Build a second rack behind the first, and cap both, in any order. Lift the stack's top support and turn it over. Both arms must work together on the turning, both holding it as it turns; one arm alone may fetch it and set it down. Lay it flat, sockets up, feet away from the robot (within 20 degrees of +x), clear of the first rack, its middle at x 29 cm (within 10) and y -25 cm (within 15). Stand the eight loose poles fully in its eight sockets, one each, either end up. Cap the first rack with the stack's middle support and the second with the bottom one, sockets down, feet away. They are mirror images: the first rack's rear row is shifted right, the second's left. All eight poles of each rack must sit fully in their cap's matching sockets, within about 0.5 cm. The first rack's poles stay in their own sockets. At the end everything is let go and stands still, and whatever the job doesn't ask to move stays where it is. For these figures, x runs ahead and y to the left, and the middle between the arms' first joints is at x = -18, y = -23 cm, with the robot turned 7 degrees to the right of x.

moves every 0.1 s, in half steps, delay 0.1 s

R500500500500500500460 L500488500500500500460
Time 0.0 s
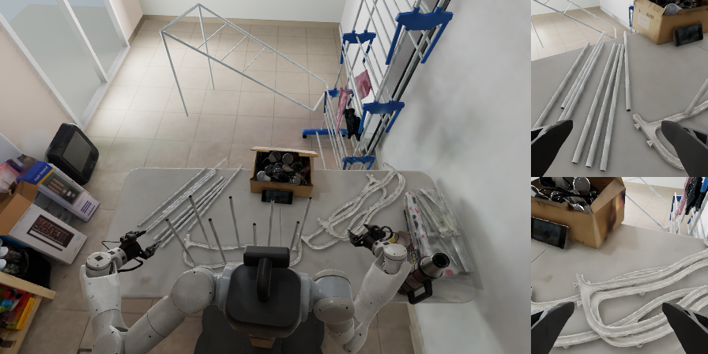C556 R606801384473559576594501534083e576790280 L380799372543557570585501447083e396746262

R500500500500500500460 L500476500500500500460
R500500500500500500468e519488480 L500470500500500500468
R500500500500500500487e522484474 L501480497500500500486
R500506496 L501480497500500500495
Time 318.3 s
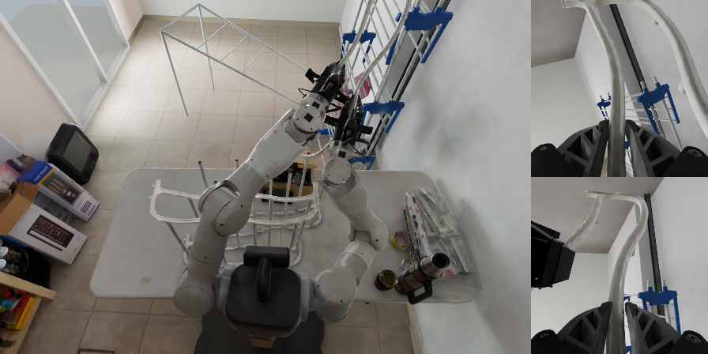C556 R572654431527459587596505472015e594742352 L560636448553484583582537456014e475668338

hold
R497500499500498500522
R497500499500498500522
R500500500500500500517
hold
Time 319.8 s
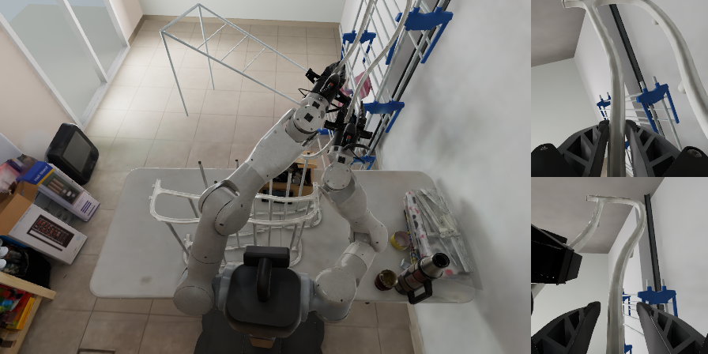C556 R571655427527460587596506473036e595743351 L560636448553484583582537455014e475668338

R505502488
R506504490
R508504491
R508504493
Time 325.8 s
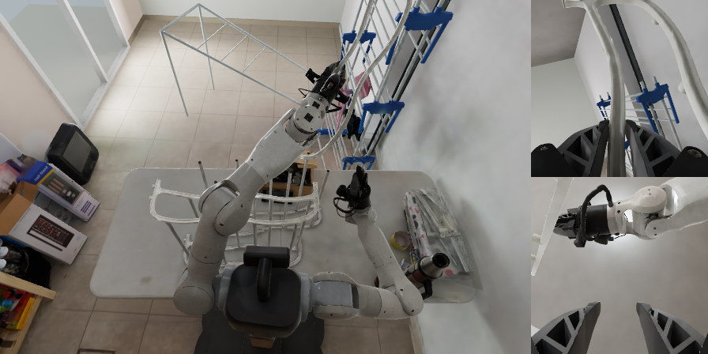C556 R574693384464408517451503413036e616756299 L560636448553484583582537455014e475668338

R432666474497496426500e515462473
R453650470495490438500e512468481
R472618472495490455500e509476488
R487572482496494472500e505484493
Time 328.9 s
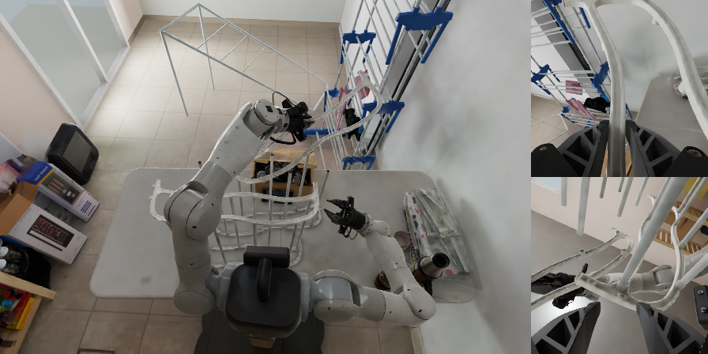C556 R559731376418445513467528410036e620748293 L541680430571552548536532412014e456661332

L455570477481524511490e471512526
L441582469476528514490e466514529
L432588461472530516490e465518532
L425584458471528514490e464518530
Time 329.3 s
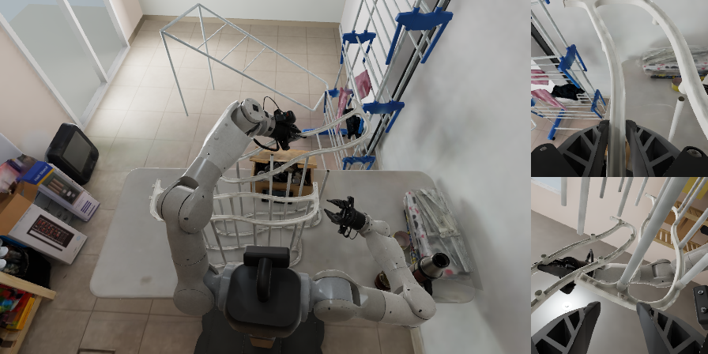C556 R559731376418445513467528410036e620748293 L531695424573564525515520403014e451663336

L427574457473524513490e468516525
L440560463476520511490e476514518
L464536477485512506490e485510513
L486514492495504503490e493504504
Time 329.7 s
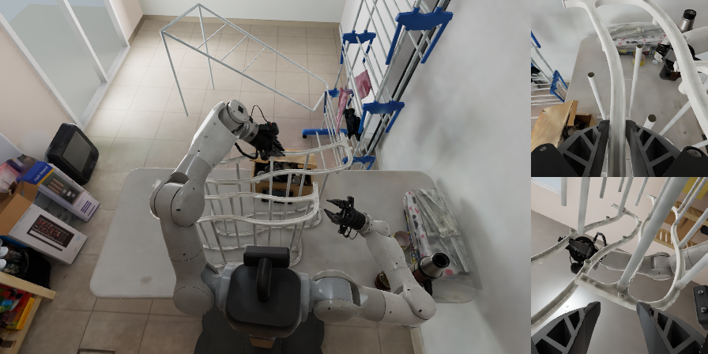C556 R559731376418445513467528410036e620748293 L518708415569572501498503400014e445666341

L498504497
hold
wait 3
L498506508
L497508518
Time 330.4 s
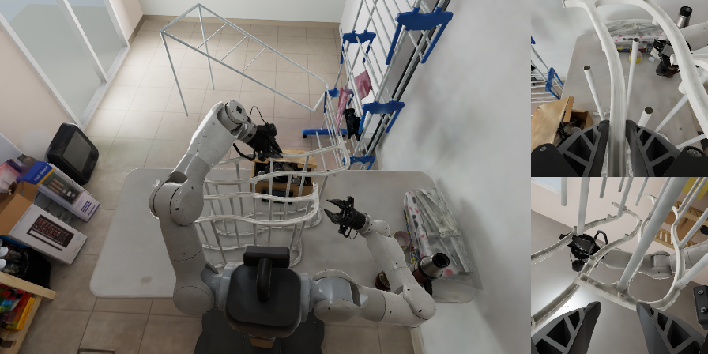C556 R559731376418445513467528410036e620748293 L516709415569573499497501400014e444667342

L497504515
L496504514499502498490
L496504516
L495506519
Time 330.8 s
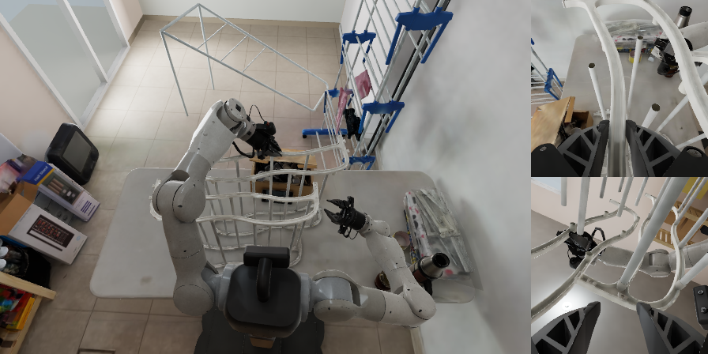C556 R559731376418445513467528410036e620748293 L516711418569572497495501400014e445669345

L497502511
L497504511498500501490e496514516
L496504514e496518521
L496500514
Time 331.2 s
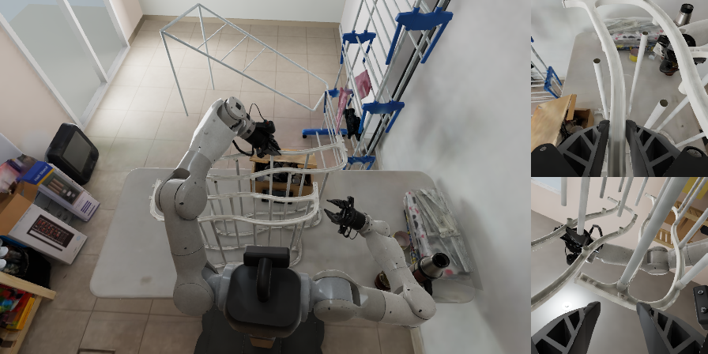C556 R559731376418445513467528410036e620748293 L515712420568573496495500400014e445671348

L497500511
L498500508500502500490
L498502508
L499502510
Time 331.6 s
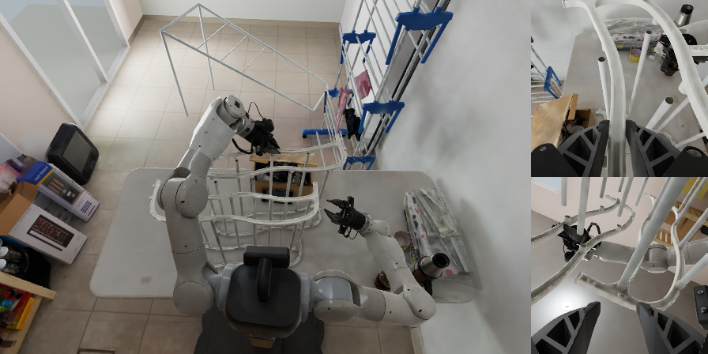C556 R559731376418445513467528410036e620748293 L515712422569572496494499400014e445673350

L499502510497500499490
L498502508
L497502511
L497502511e494514513
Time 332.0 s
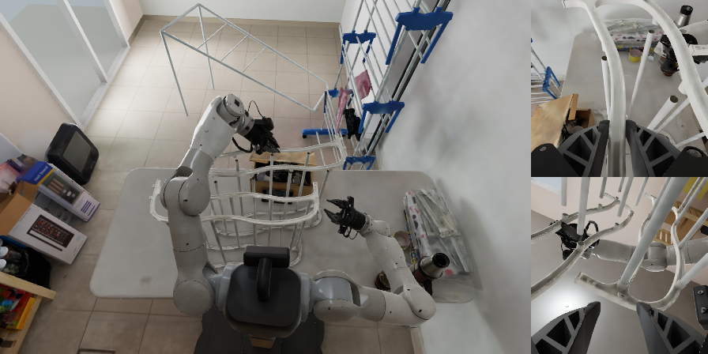C556 R559731376418445513467528410036e620748293 L514713424569572494494498400014e446675352

L497506506e490512510
L499504503
L500508500
L500508500
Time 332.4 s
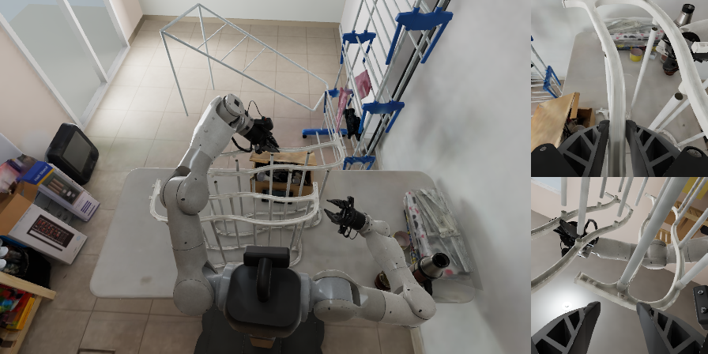C556 R559731376418445513467528410036e620748293 L514714425569572495494498400014e445676354

hold
hold
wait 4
L500502500
L498504501
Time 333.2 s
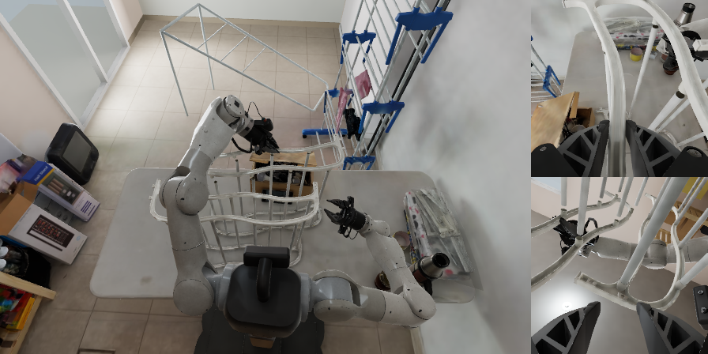C556 R559731376418445513467528410036e620748293 L514715425569572495494498400014e444677354

L497504499
L498506501
L500506500
L500506500
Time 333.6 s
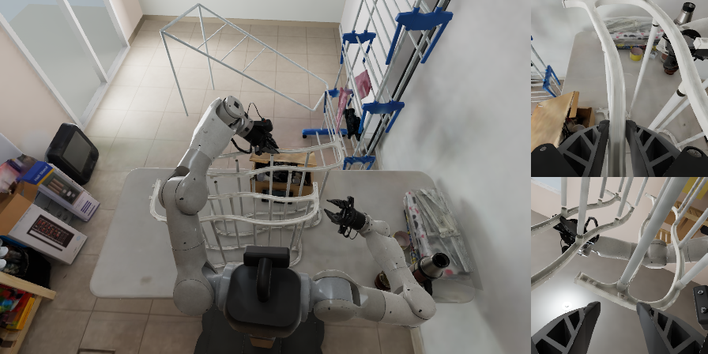C556 R559731376418445513467528410036e620748293 L514716425569572495494498400014e444677354

L500506500
L500506500
L500508500499502503490
L498506501
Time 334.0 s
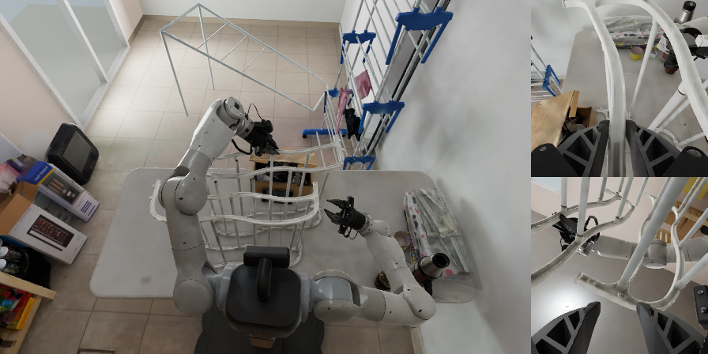C556 R559731376418445513467528410036e620748293 L514717425569572494494498400014e444677354

L498508501e491508505
L498508501e486506503
L502506499
L502504499
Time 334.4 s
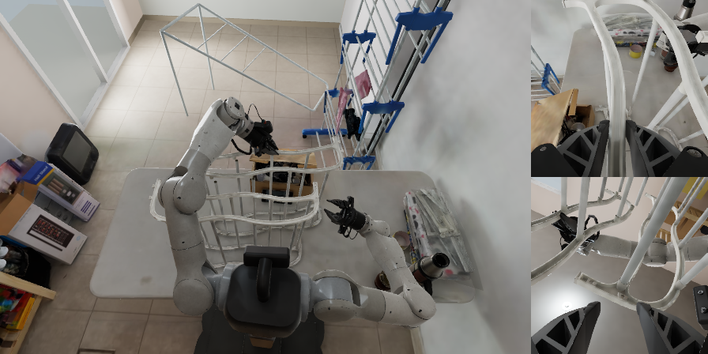C556 R559731376418445513467528410036e620748293 L514718425568573494493498400014e443678354

hold
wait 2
L500504500497498499490
hold
hold
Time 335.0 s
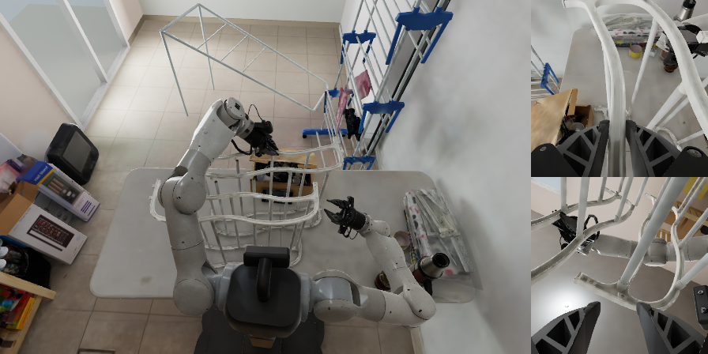C556 R559731376418445513467528410036e620748293 L514718425568573494494497400014e443678355

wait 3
L500500500502500499490
hold
hold
L503498501501498502490
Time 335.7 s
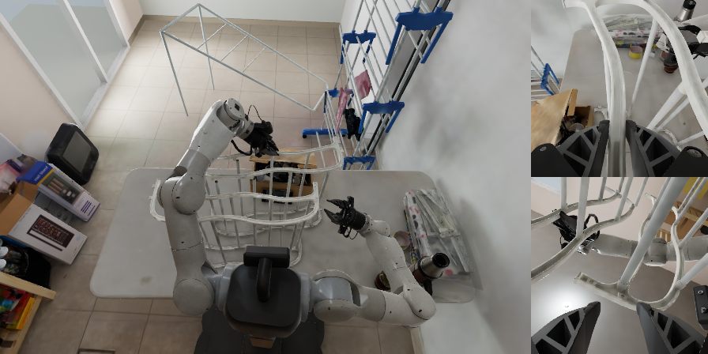C556 R559731376418445513467528410036e620748293 L514719425569572494494497400014e442678354

L504498500501496502490
L504498500
L504500500502498499490
L505500501502496499490
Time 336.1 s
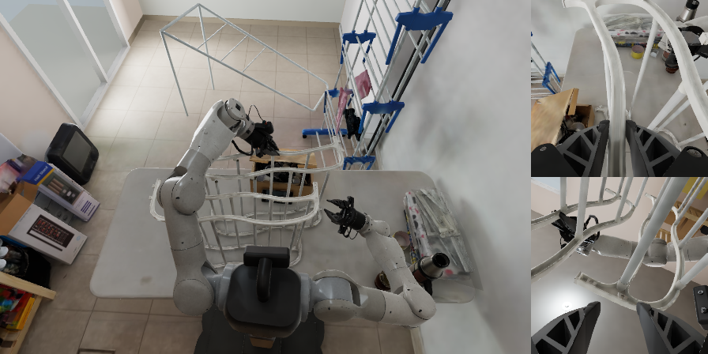C556 R559731376418445513467528410036e620748293 L514718425568573495496498400014e442677354

hold
hold
hold
hold
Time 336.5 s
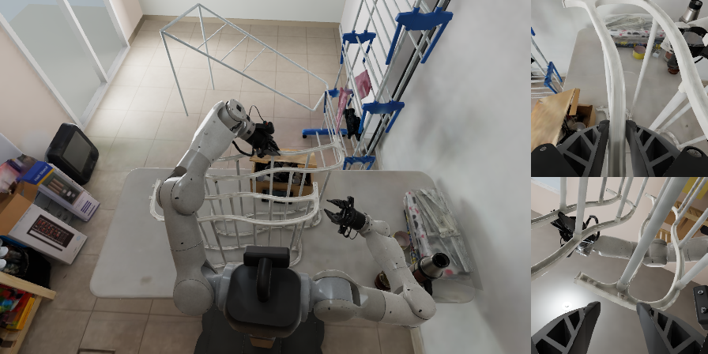C556 R559731376418445513467528410036e620748293 L515719425568573497497498400014e442677353

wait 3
L503500501
hold
hold
L502502499502498499490
hold
L499502498499500498490
hold
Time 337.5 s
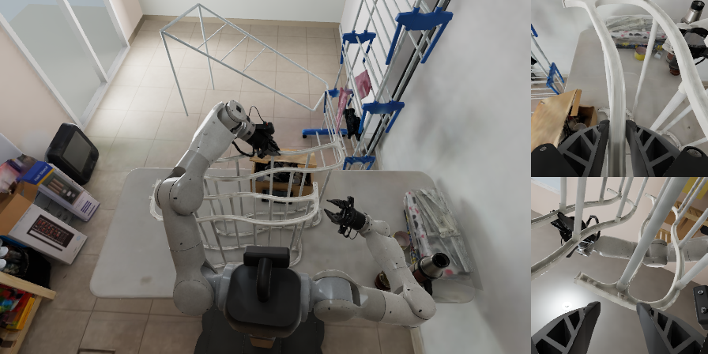C556 R559731376418445513467528410036e620748293 L515719425569572498498499400014e441676353

L498504501501500497490
hold
L500502500
L502502499
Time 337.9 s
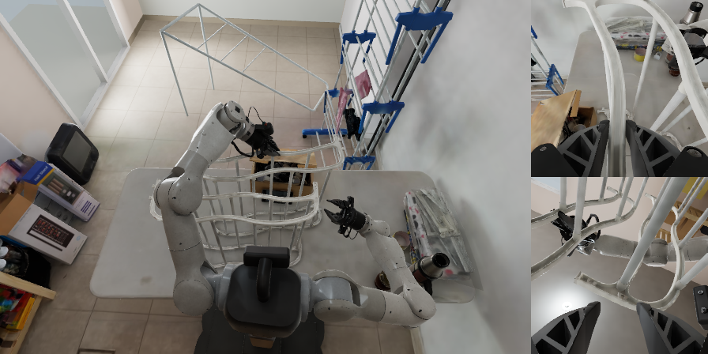C556 R559731376418445513467528410036e620748293 L515719425570572498498499400014e440677353

L502504499501500497490
Le487504501
hold
L499502498500502500490
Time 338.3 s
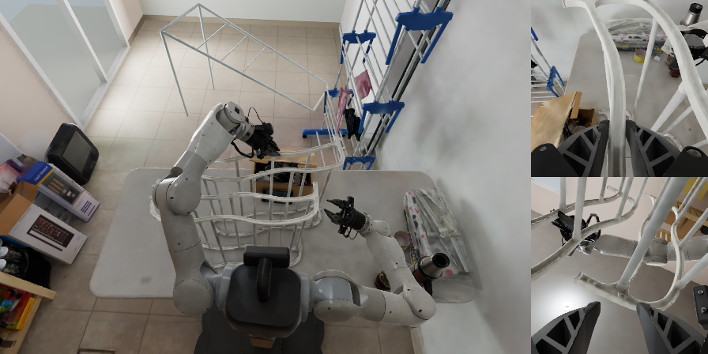C556 R559731376418445513467528410036e620748293 L515719425571571498497500400014e439677353

L498504497
hold
L497502499500502500490
hold
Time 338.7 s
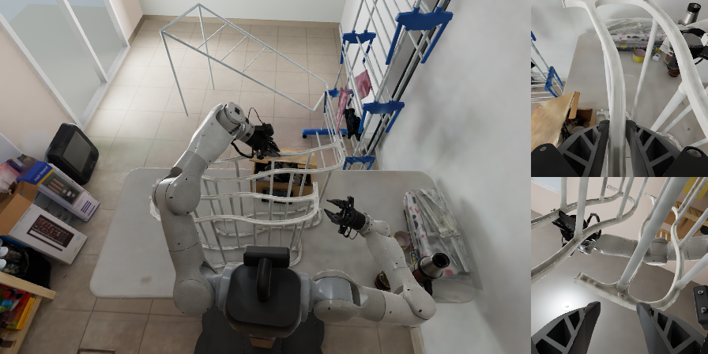C556 R559731376418445513467528410036e620748293 L515719424571571497496499400014e439677353

hold
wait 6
L499502498
L499504498
L500506500
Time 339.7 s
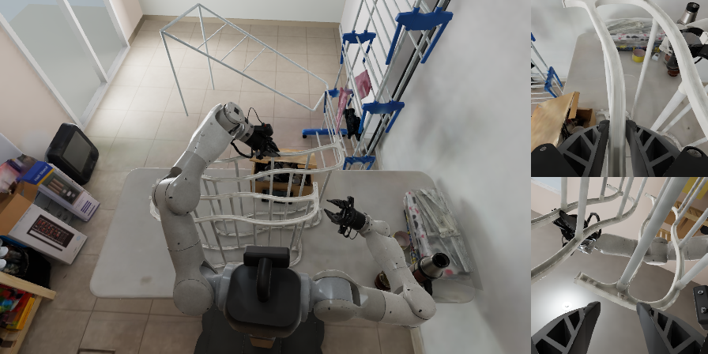C556 R559731376418445513467528410036e620748293 L515720424571571497496499400014e439677353

L500508500
L499510498
L500500500
hold
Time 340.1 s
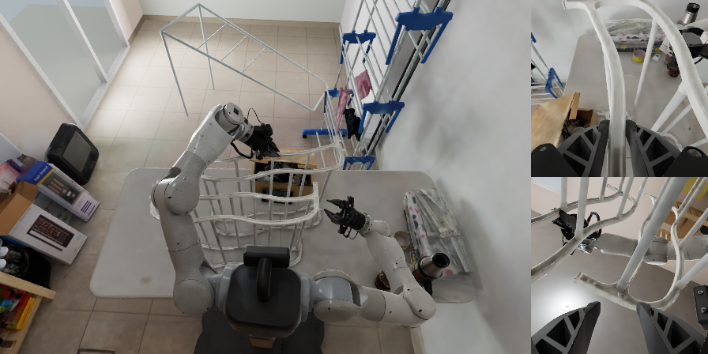C556 R559731376418445513467528410036e620748293 L515720424571570497496500400014e438677353

hold
hold
hold
L500502500502500499522
L500502500502500499522
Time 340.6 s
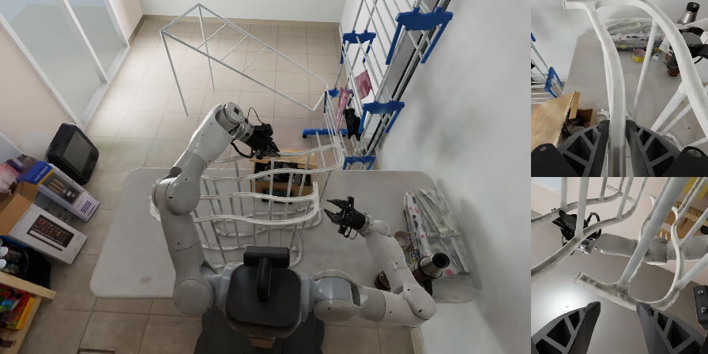C556 R559731376418445513467528410036e620748293 L515720425571571497496500400016e439677353

L499500498499500498517
hold
hold
hold
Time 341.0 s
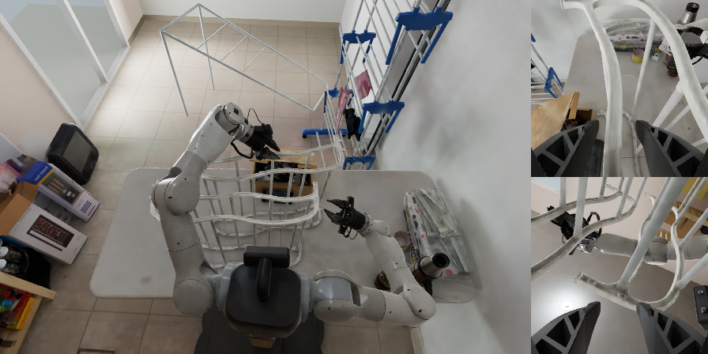C556 R559731376418445513467528410036e620748293 L515720424571570497496500400035e438677353

hold
L495480499
L488460500
L473444497509492500500
L460442491516486500500
L456450484514486501500
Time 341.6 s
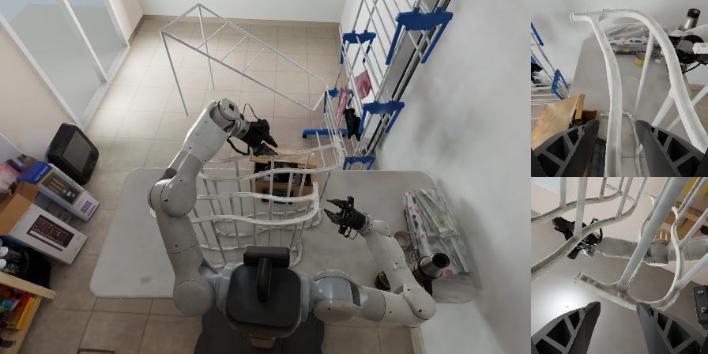C556 R559731376418445513467528410036e620748293 L511711424572569502500503400035e436675349

L460464482513488502500
L460468482512488500500
L458466483510488501500
L476482491505494501500
